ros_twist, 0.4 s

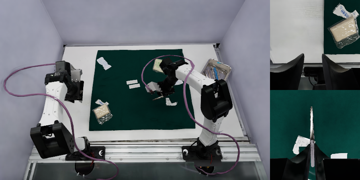R 307 -124 70, -16 35 -92, 93 37 -2, 8. L 242 346 152, 28 0 -96, 0 -100 0, 38. Camera -161 42 963, 49 0 -87, -1 -100 0

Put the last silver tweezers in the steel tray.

right_twist: {linear: {x: 0.122, y: -0.240, z: 0.004}, angular: {x: -0.03, y: 0.01, z: -1.30}}
right_gripper: {position: 0.000}
left_twist: {linear: {x: 0.000, y: 0.000, z: 0.000}, angular: {x: 0.00, y: 0.00, z: 0.00}}
left_gripper: {position: 0.038}
